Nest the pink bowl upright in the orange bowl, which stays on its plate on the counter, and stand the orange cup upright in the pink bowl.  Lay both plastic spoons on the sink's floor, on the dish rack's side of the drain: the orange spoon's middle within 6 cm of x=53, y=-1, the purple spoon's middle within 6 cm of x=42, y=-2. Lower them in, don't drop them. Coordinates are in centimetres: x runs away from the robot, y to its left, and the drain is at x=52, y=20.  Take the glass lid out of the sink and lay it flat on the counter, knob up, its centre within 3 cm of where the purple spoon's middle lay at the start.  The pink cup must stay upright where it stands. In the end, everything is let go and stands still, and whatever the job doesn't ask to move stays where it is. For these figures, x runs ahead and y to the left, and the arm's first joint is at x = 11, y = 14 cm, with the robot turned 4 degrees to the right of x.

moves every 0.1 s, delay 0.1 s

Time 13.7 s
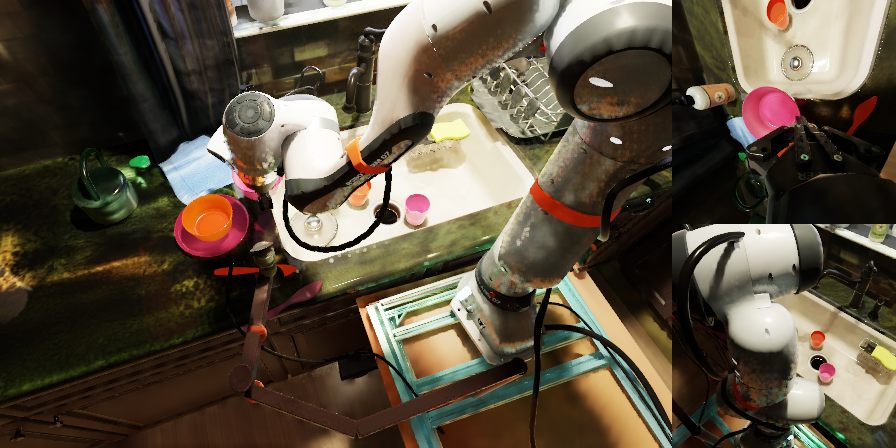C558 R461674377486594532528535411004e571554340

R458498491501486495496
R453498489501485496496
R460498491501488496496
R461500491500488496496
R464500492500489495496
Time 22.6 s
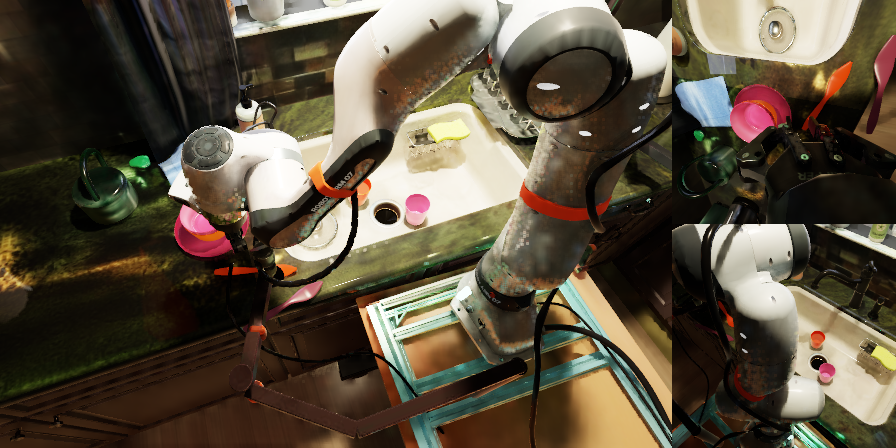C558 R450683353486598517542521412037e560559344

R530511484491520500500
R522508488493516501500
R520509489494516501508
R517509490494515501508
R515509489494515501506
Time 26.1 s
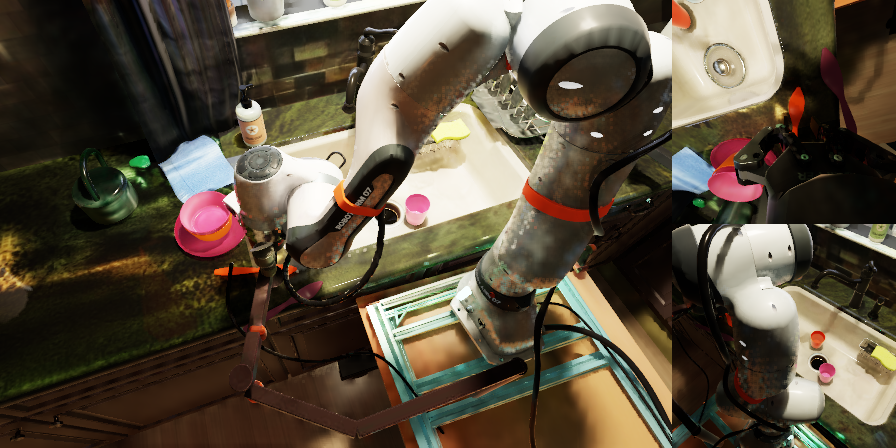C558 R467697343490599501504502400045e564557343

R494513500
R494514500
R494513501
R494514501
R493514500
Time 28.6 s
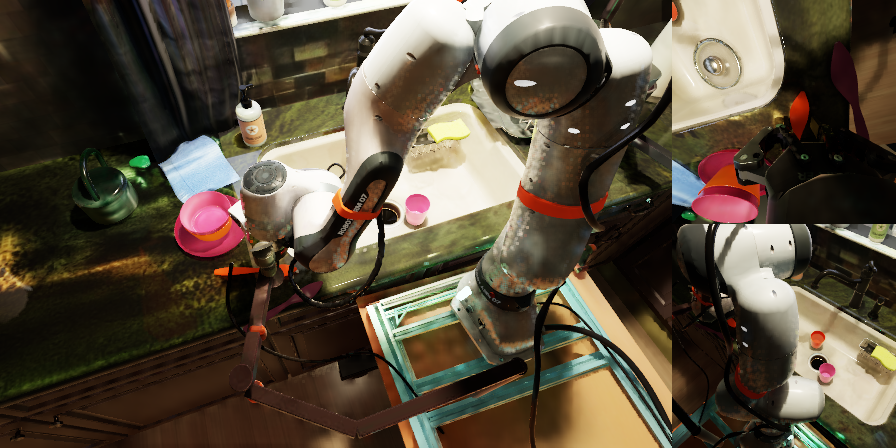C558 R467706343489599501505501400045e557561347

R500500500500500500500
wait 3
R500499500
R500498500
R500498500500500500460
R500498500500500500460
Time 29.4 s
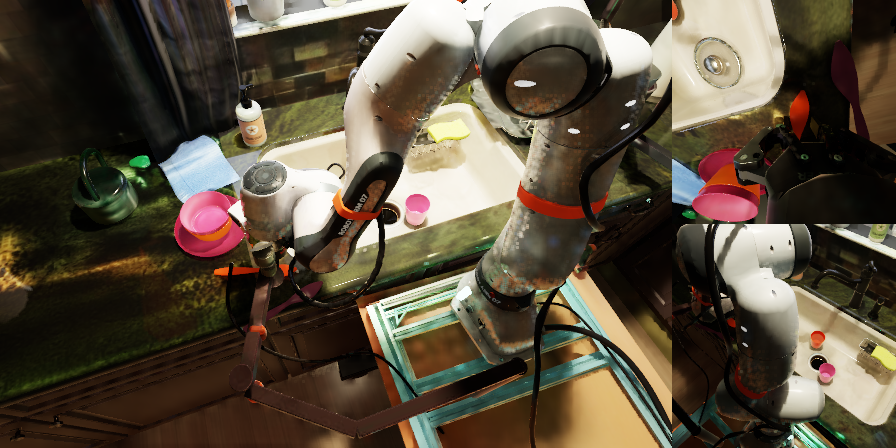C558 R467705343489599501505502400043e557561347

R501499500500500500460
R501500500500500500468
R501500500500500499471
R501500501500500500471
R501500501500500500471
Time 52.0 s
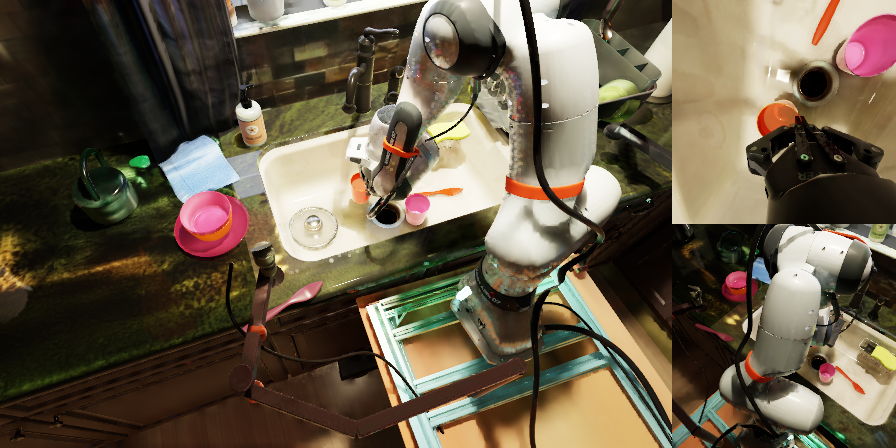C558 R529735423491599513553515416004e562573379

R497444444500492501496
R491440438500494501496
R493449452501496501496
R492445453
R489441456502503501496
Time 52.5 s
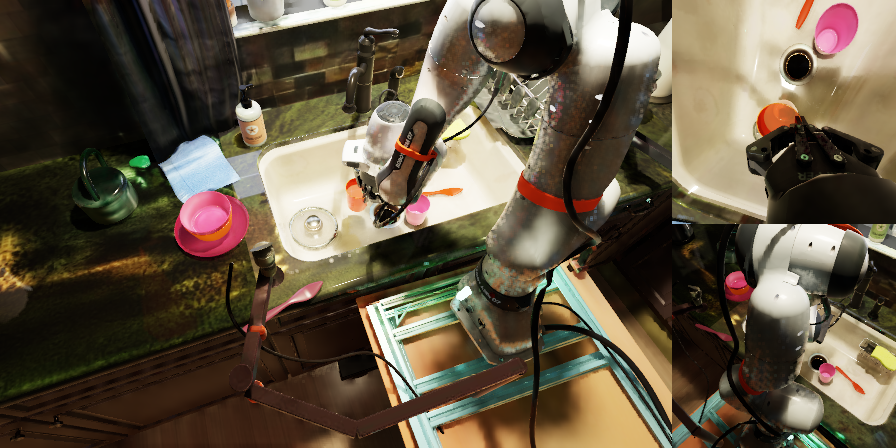C558 R525720406490599510558514420004e570560362

R483435452502507501496
R476430453502510500496
R473427455503511500496
R468430461504508500496
R462435466504505501496
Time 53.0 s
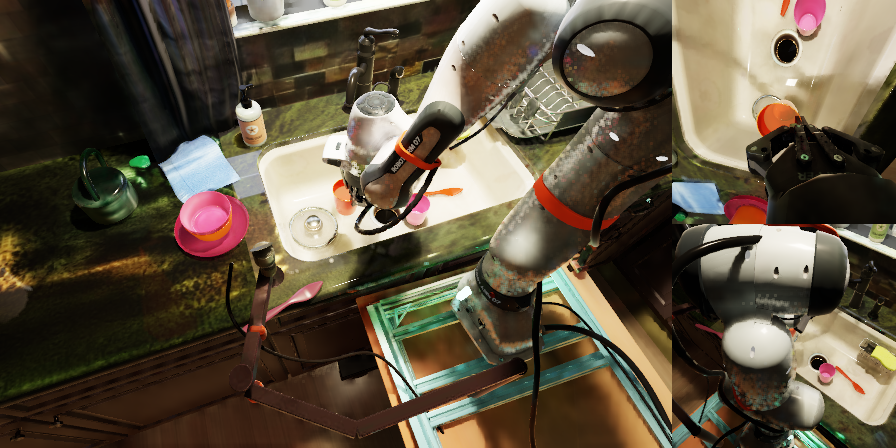C558 R515702390493599510551512415004e581552341

R460445474503498501496
R460455480502493501496
R461463485501489501496
R472475491500491501496
R470478492500489501496
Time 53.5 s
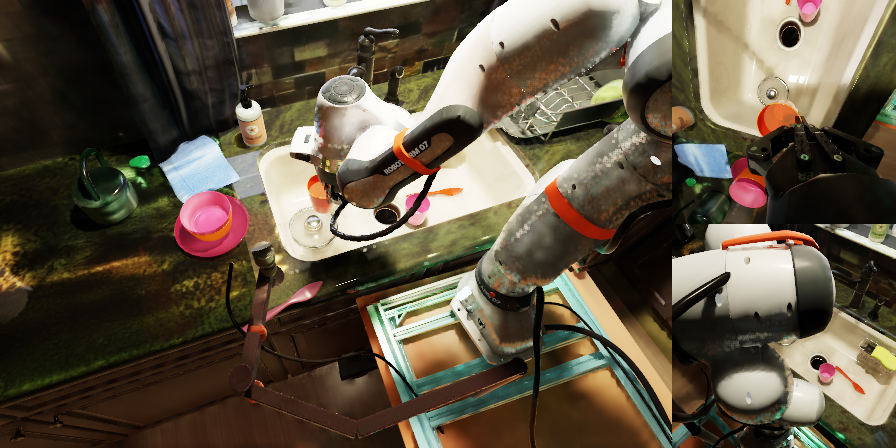C558 R500685381492599512555514417004e589551330

R467479491500488500496
R460477489499486500496
R467482491499488500496
R464482492499488500496
R462483493499487500496
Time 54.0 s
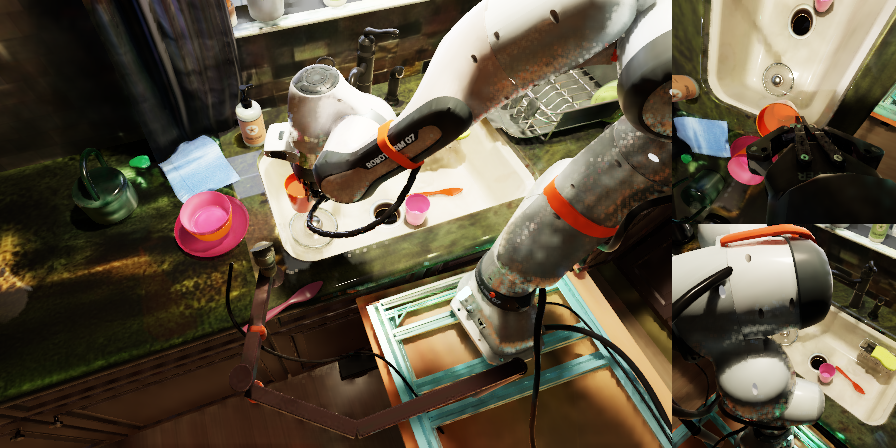C558 R489678377491599511564514424004e586551331

R456481492499486500497
R464484494500489500496
R462484494500488500496
R460483494500486500496
R455481494500484500497
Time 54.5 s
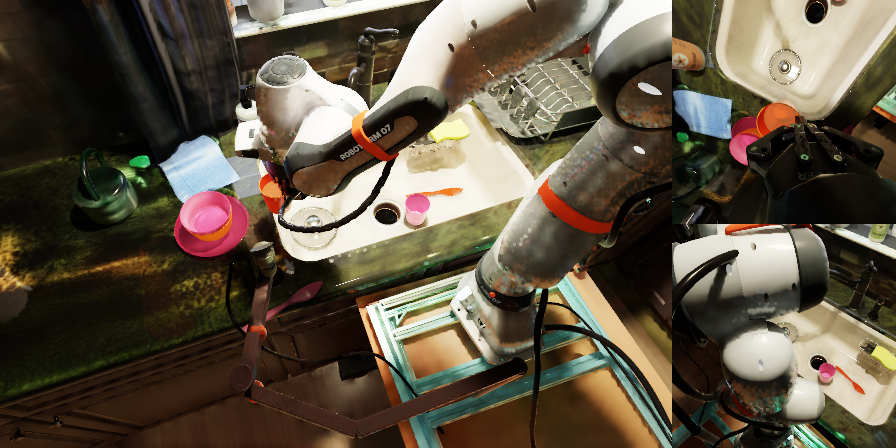C558 R475673374490599508573513433004e580552335

R464484496501487500496
R466485497501488500497
R469487498501488499496
R470486499501488499496
R472486499501488500496
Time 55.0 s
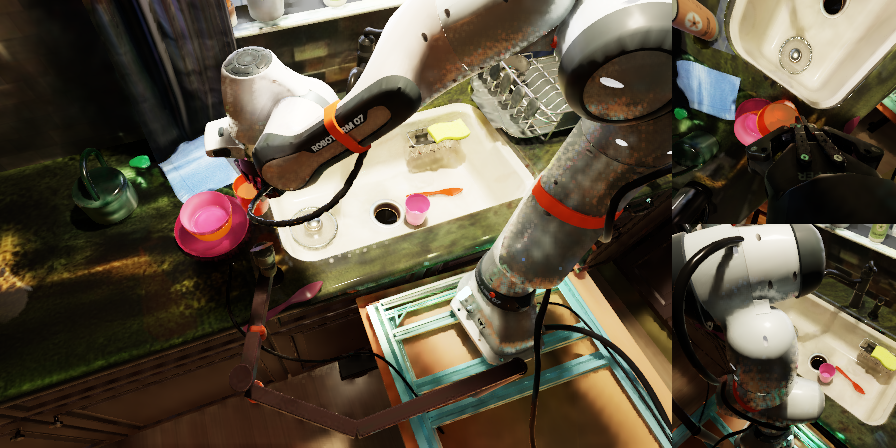C558 R464670371489599506580512441004e574553339

R476488499502490500496
R484490500502492500496
R487491500502493500496
R488490500502493500496
R488489501502493500496
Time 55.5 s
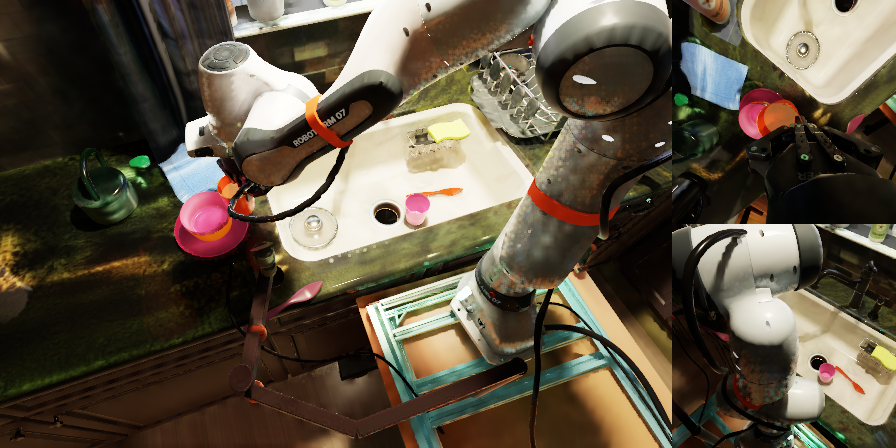C558 R457668370489599505584512447004e570555341

R488489500502493500497
R488489500502493500497
R488490500502493500496
R491491501502494501497
R494492501502495501496
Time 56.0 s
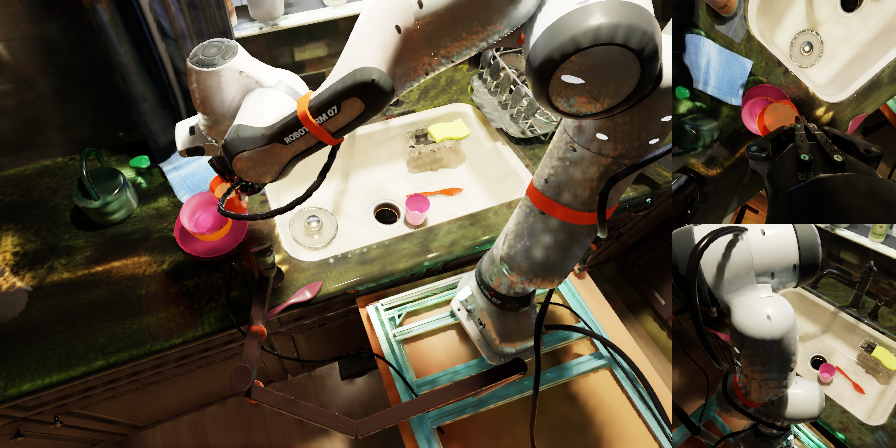C558 R453667370489599505586512450004e568556342

R497493502502495500496
R498492501502495500496
R498492501502496501496
R498492501502496501497
R499493501502497501497
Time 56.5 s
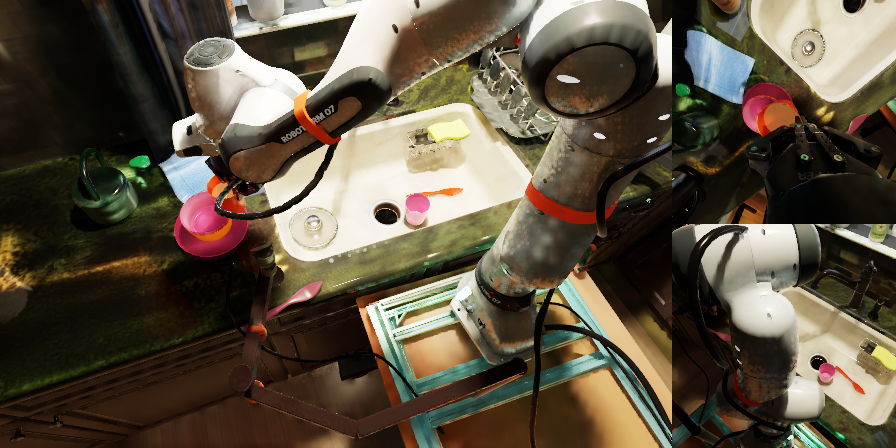C558 R452667370489599505587512451004e567556343

R500494501
R501496501
R502497501
R503498501
R503499501
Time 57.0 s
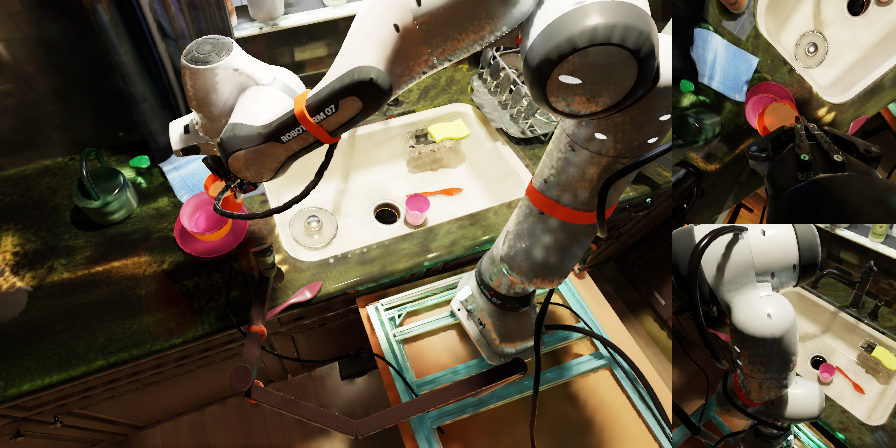C558 R451665370488599506588513454004e567556343

R503500500
R503501500
R503501500
R503502500
R503501500
R502501500
hold
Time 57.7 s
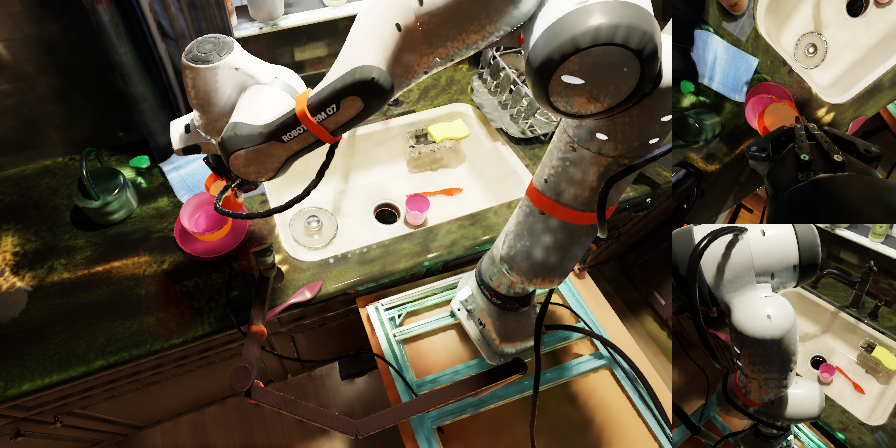C558 R452665370488599506588513454004e568556342

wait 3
R487502500
R475504501
R461509502
R449516503
R450519503
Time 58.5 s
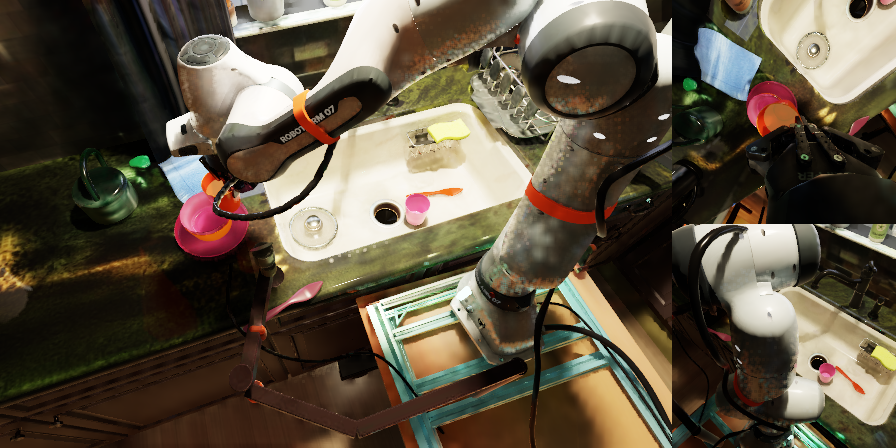C558 R449665370488599507588514455004e566557343

R455529502498502499496
R462533501498502499497
R469531500499503499497
R475530500
R479526500
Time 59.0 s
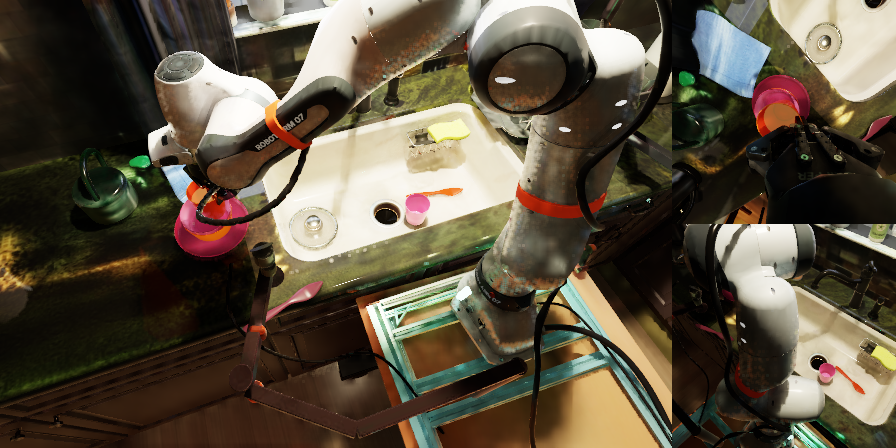C558 R440673371489599506589512456004e556562349

R482523501
R485519501
R486517501
R486516502
R487516502
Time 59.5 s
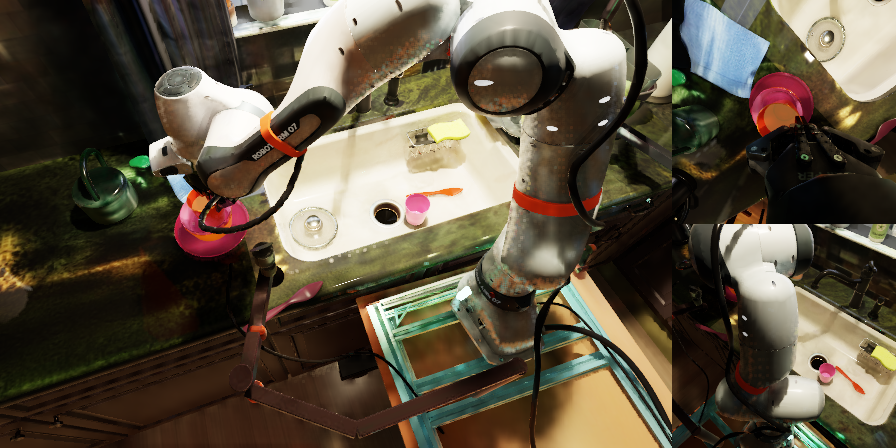C558 R438679370490599505589512455004e552565352

R487517502
R488517501
R488515501
R488512501
R489510501
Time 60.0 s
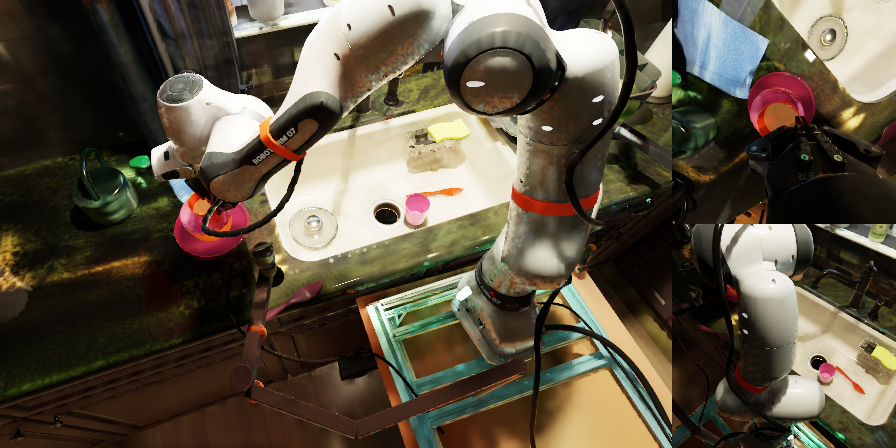C558 R438682370490599505589512455004e551566352

R489508501
R489507501
R489507501
R490507501
R492505501
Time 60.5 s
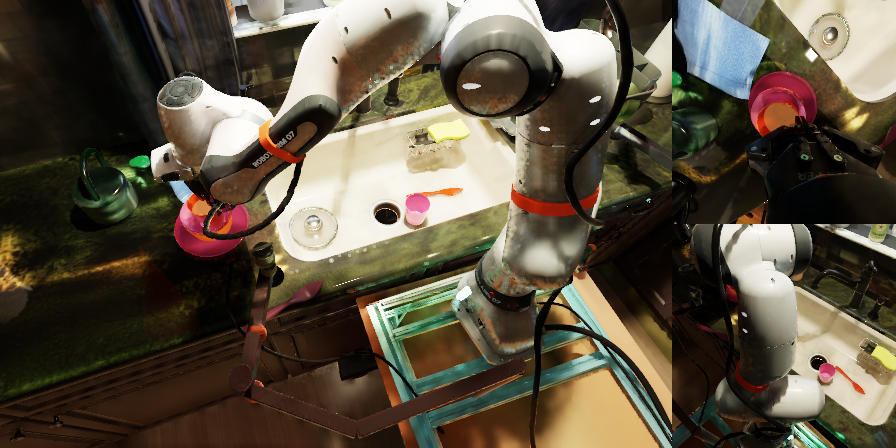C558 R436683370489599506588513454004e550566352

R494503501
R497501501
hold
hold
R502499500
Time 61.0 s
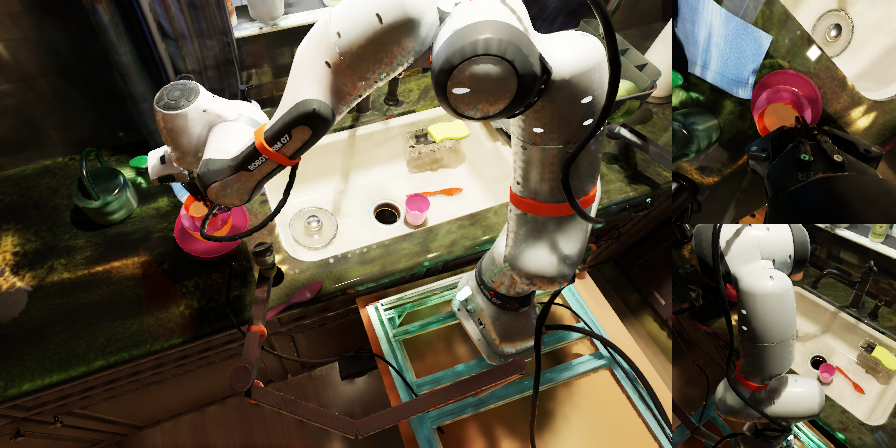C558 R434684371488599506587513453004e548568353

R502499500
R502499500
R502499500
R502499500
R502499500
R502499500
R502499500
R502499500
R502499500
R502499500
R502499500
R502499500
R502499500
R502499500500499500525
R502499500500499500524
R502499500500499500522
R502500499500499499513
R502501499
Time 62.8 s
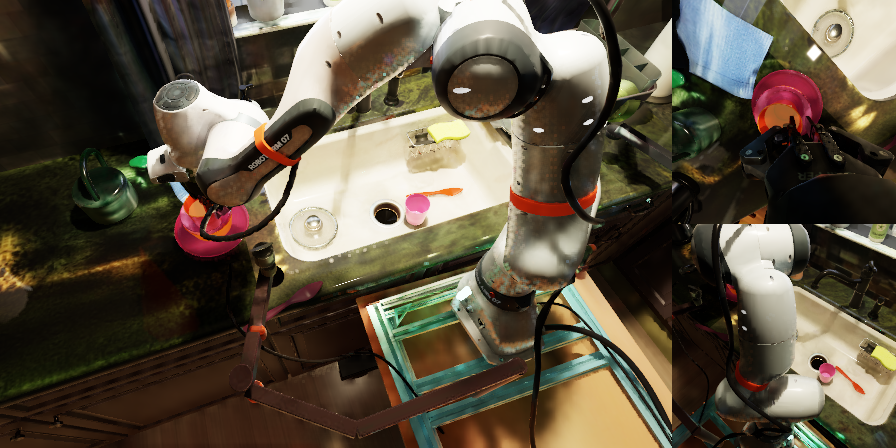C558 R434684371488599506587513453026e548568353

R503501499
R502501499
hold
hold
hold
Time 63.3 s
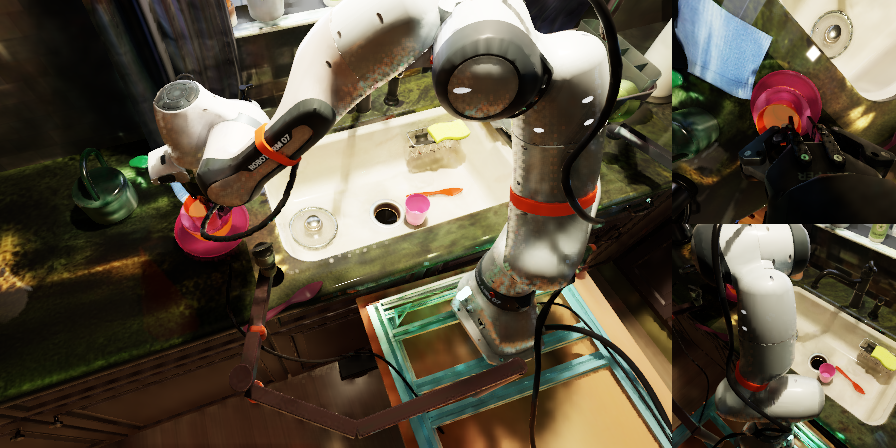C558 R435684371489599506588513454028e548568353

hold
hold
R501487500
R502475499
R513472490498503500500
R523473481497506500500
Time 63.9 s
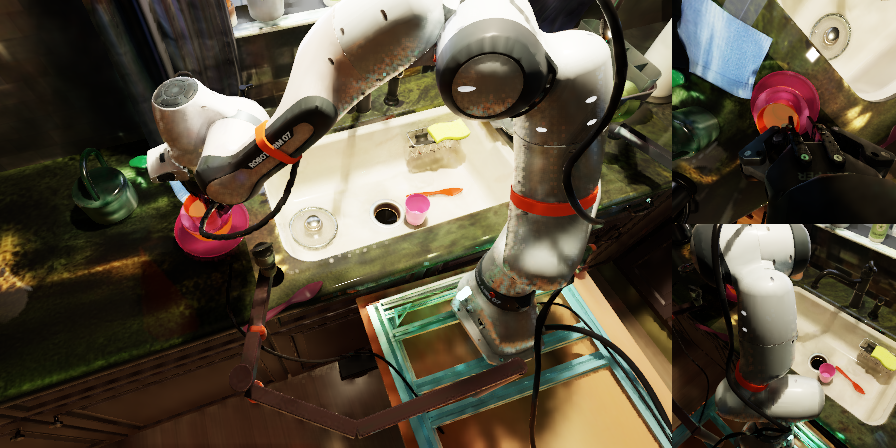C558 R435681371489599507588513454028e550566352

R525481479496507500500
R532494474496509500507
R535505471496512500507
R538513468495514500505
R527511476496511501500
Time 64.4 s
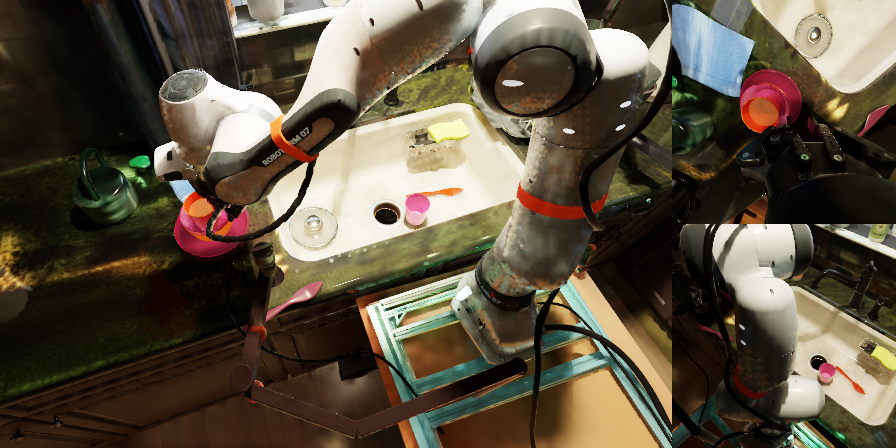C558 R445677363492600504586509449035e557561347

R526510476496512503500
R526510475496513503500
R530511471495514503500
R522508477497511503500
R524507476497512503508
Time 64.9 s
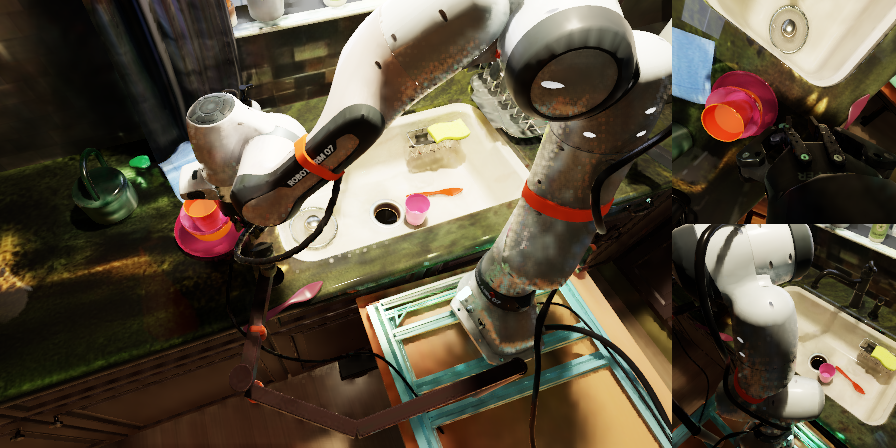C558 R458682353495600501580505440035e563557343

R525508475497513504508
R529510470496514504506
R521506477497511504500
R523506476497512503500
R523506474497513504500
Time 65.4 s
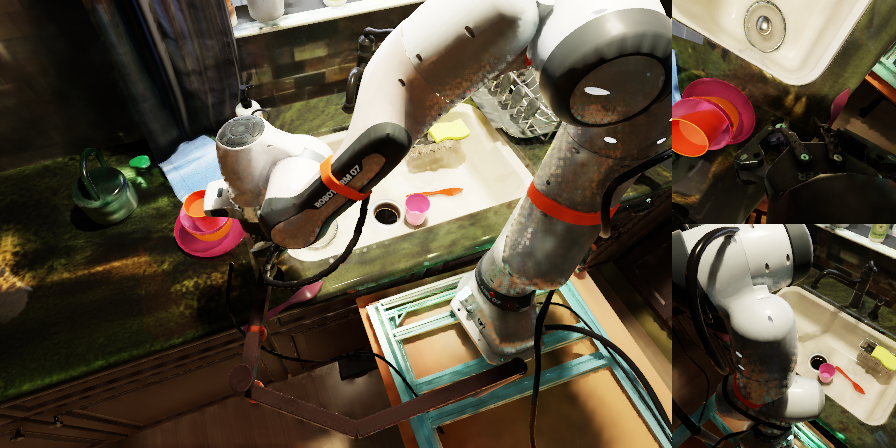C558 R467686346495600498574502433043e568555339

R527508470497514504500
R520506476498511504500
R519504478498511503507
R516503481498511504507
R514502481498510504506
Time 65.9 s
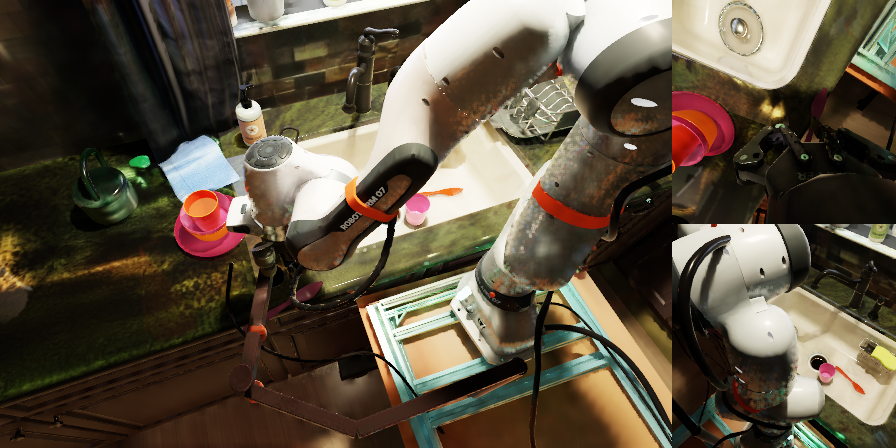C558 R478690337495600496567500426048e574553334

R512502482498510504500
R509501484499509504500
R503499489499507504500
R500498491499507504500
R499498491499507504500
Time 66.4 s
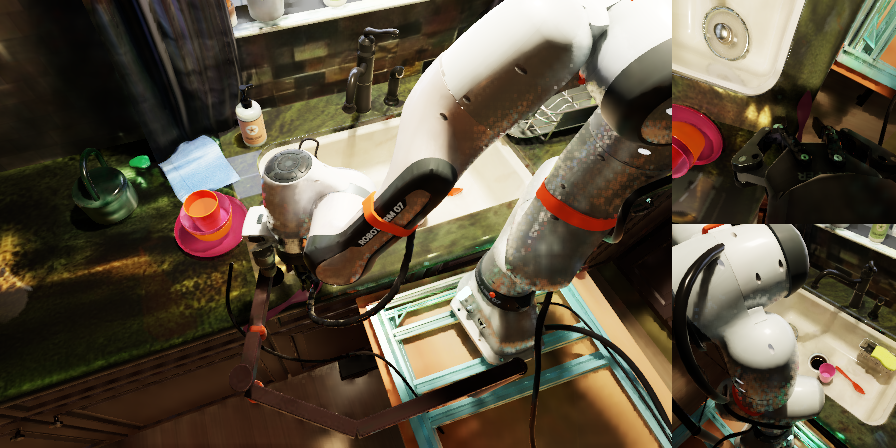C558 R484693333495600495563499422051e577552331

R499498490499507504500
R499499489499507504500
R499499489498506504500
R499498490498506504500
R497497492499506504500
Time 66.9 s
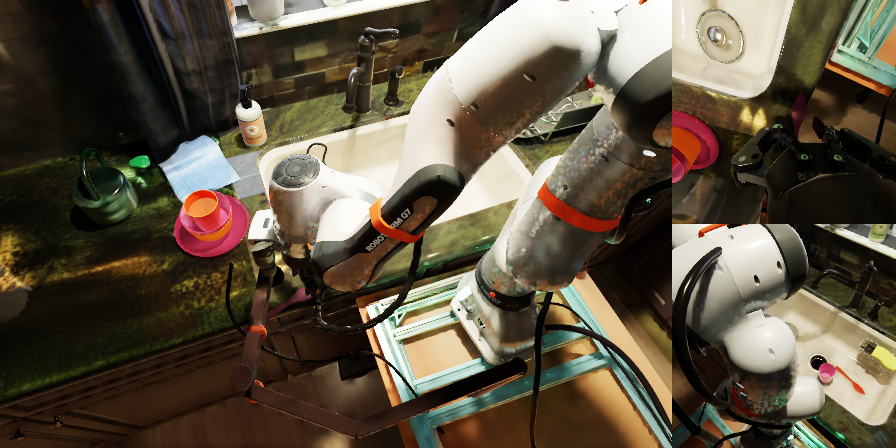C558 R487694331495600495561499421051e578552330

R495496494499505504500
R493496495499505504500
R492496495499504504500
R491496495499504504500
R491496495499504504500
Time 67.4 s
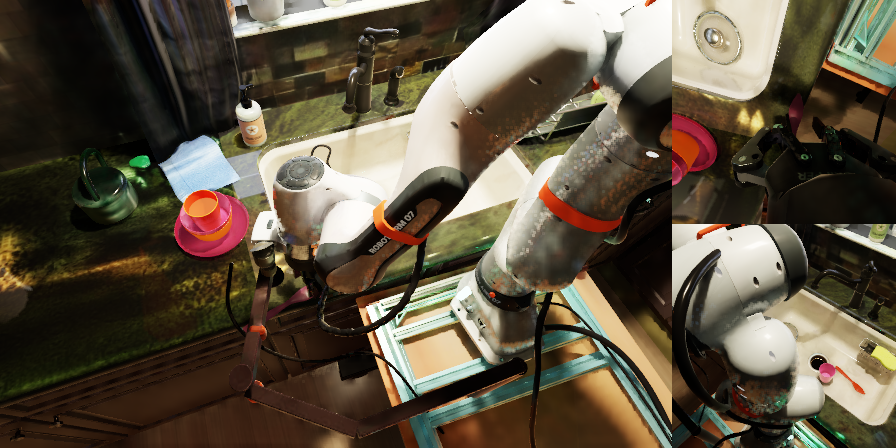C558 R488694330495600495560499420051e579552329

R493496496499504503500
R496498498500503502500
R498499500
hold
hold
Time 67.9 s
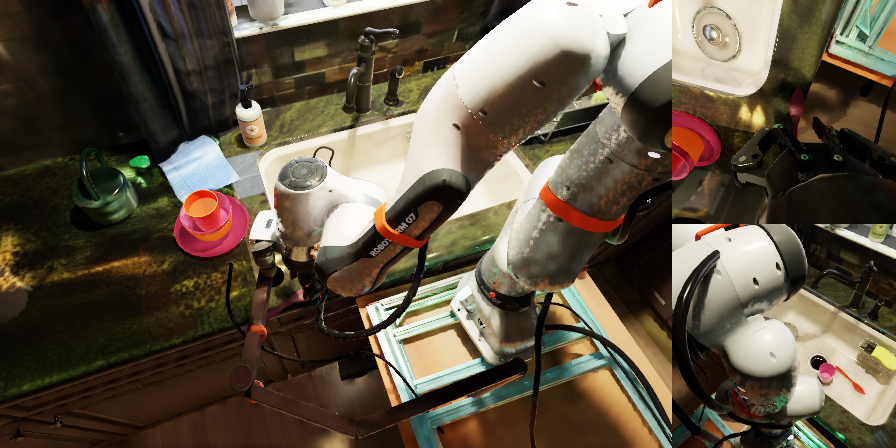C558 R486693329491599494557500418051e580552329

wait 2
R500503501
R500506501
R500507501
R499509501
R498512501
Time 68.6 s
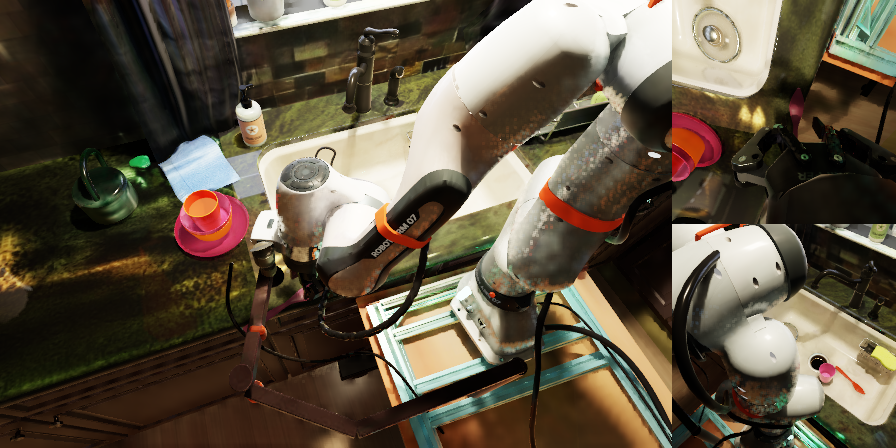C558 R486693329491599494556501417051e580552329

R498512501
R497513501
R497514501
R497513502
R497514502
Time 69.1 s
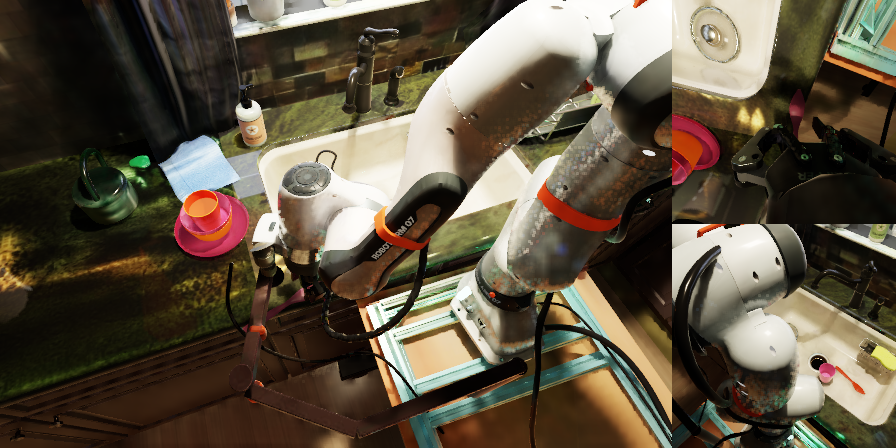C558 R486696329490599495556501417051e578552330

R497514502
R497513502
R497514502
R496514503
R496513503
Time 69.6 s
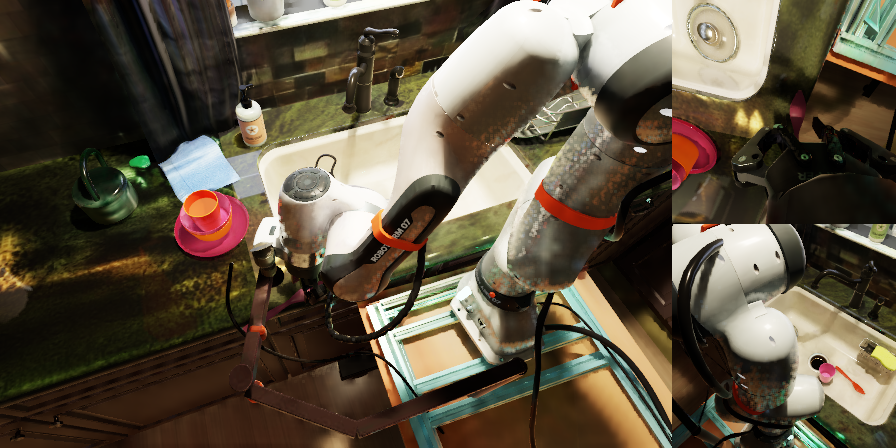C558 R486699329490599495556501417051e575553332

R496514503
R496514502
R496513502
R496514502
R496514502
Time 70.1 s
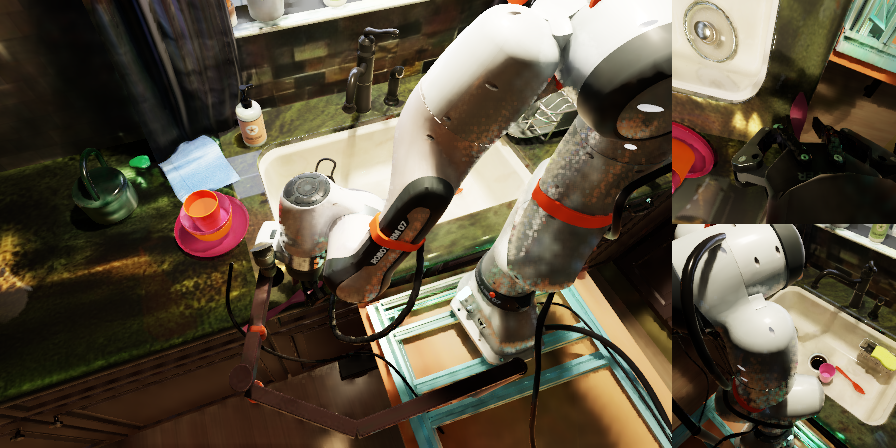C558 R486702329491599495556501417051e572554334

R496513502
R496512502
R495510501
R495509501
R495508501
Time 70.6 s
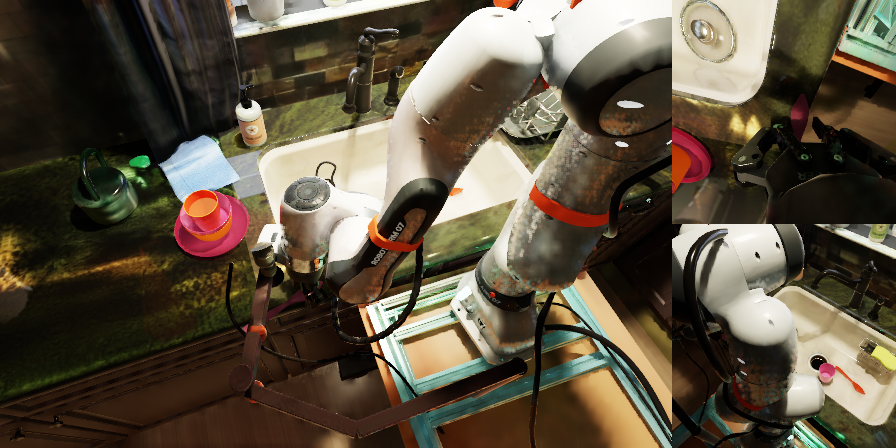C558 R486704329491599495556501417051e569555335

R495508501
R495508502
R495509502
R495509501
R495509501
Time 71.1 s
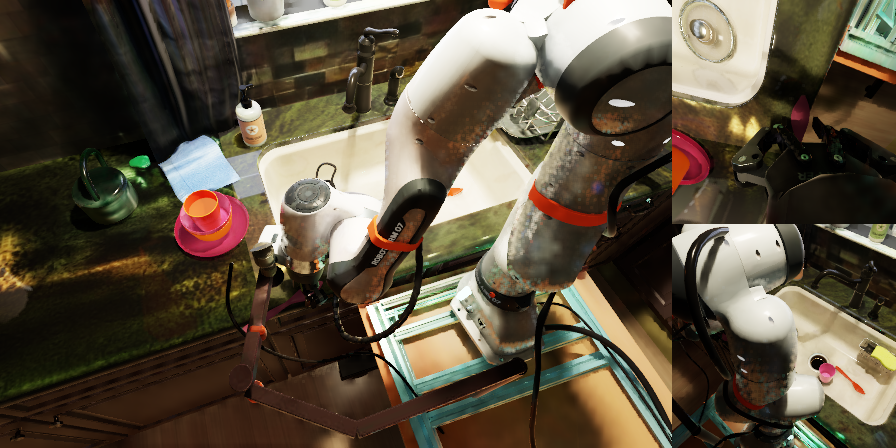C558 R486705329491599495556501417051e568555336

R495509500
R495509500
R495509500
R496510500
R500500500500500500500
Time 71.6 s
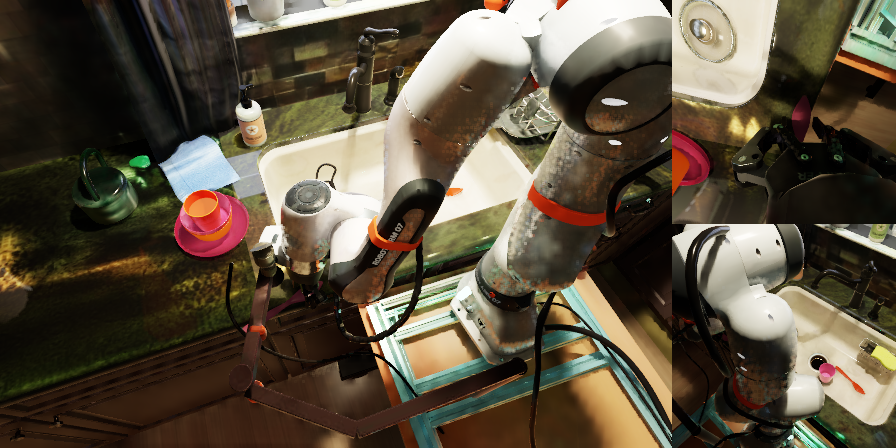C558 R486706329490599495556502417051e567555336

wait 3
R500499500
R500498500
R500498500500500500460
R500498500500500500460
R500498501500500500460
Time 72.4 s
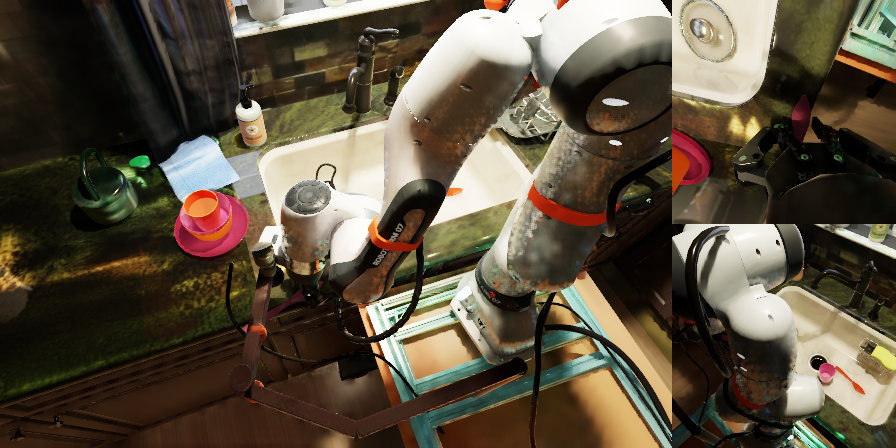C558 R486706329490599496556502417044e567555336

R498499505500501500462
R496500509500501500471
R496501507499501500471
R496501504499500500471
R496501500
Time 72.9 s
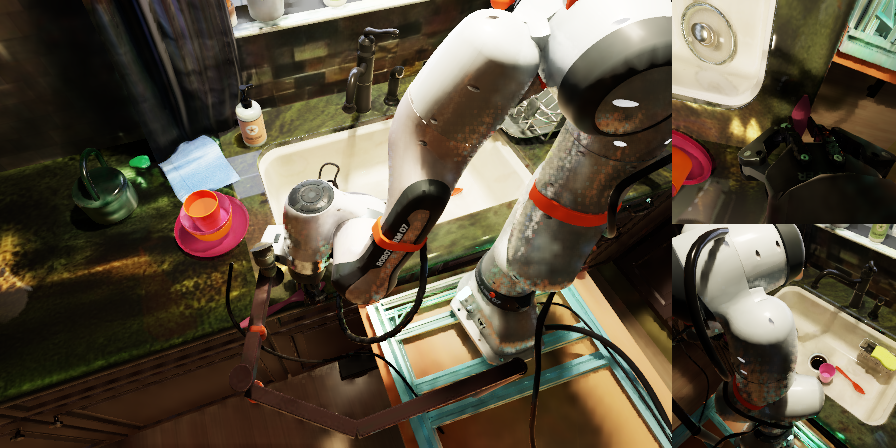C558 R487705330490599496555502416029e569555336

R496501498
R498502498
R499502498
R500502498
R500501498
